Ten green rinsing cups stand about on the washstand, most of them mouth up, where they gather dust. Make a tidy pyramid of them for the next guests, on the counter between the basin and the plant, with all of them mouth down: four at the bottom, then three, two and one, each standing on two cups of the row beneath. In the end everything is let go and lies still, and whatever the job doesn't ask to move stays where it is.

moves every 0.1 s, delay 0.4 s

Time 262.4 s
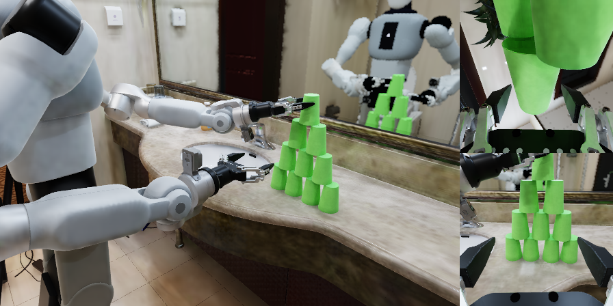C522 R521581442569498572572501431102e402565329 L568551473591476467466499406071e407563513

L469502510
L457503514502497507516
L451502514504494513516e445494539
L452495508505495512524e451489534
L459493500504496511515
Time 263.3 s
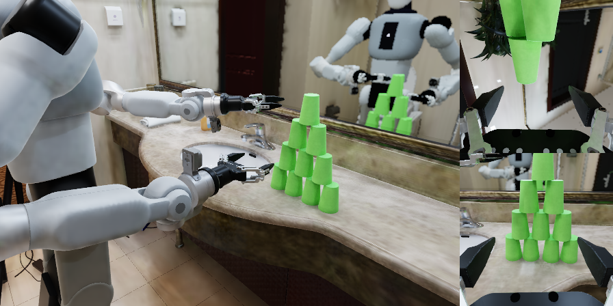C522 R521581442569498572572501431102e402565329 L543554484597497476476499403096e383562529

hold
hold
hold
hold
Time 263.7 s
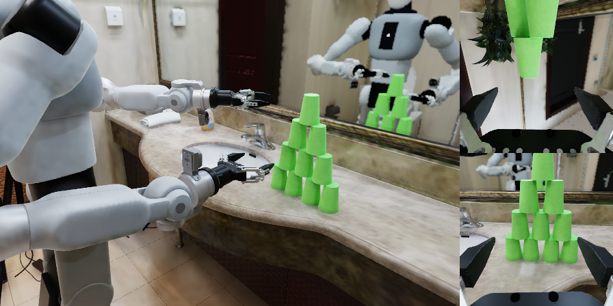C522 R521581442569498572572501431102e402565329 L539553484597500477477499403102e377560532

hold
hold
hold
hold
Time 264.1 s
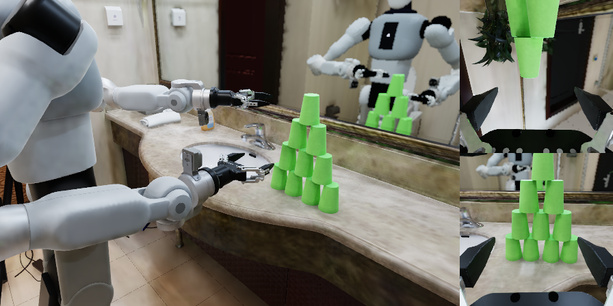C522 R521581442569498572572501431102e402565329 L539553484597500477477499403102e377560532

hold
hold
hold
hold
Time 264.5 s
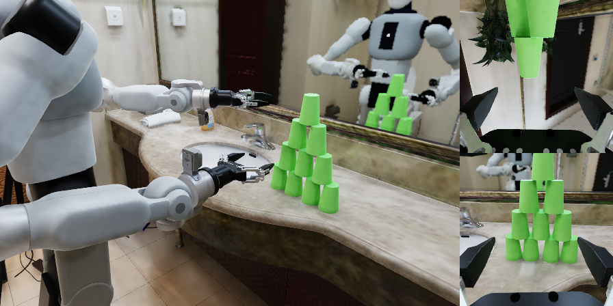C522 R521581442569498572572501431102e402565329 L539553484597500477477499403102e377560532

hold
hold
hold
hold
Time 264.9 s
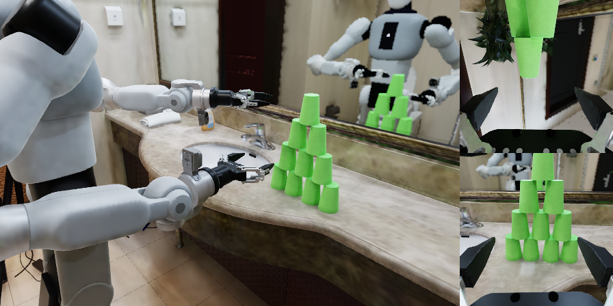C522 R521581442569498572572501431102e402565329 L539553484597500477477499403102e377560532

done
